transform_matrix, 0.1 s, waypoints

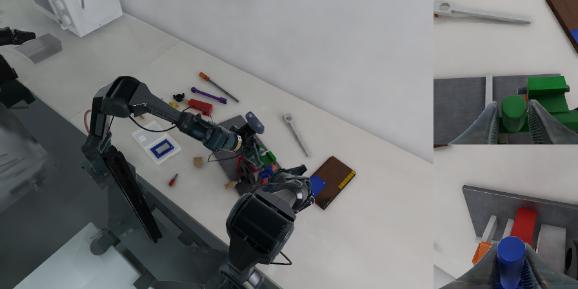R 304 -202 97, 40 40 -82, -90 34 -27, 17. L 340 -98 134, 66 -25 -70, -35 -94 1, 26. Camera -153 -356 907, 44 39 -81, 67 -75 0
right matrix: -0.166 -0.901 0.401 0.304 -0.852 0.336 0.401 -0.202 -0.496 -0.275 -0.823 0.097; gripper: 0.017
left matrix: 0.660 -0.351 0.664 0.340 -0.242 -0.936 -0.254 -0.098 0.711 0.007 -0.703 0.134; gripper: 0.026

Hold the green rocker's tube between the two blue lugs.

right matrix: -0.160 -0.900 0.406 0.304 -0.856 0.332 0.397 -0.202 -0.492 -0.283 -0.823 0.097; gripper: 0.000
left matrix: 0.657 -0.350 0.667 0.339 -0.248 -0.937 -0.248 -0.098 0.712 -0.002 -0.702 0.134
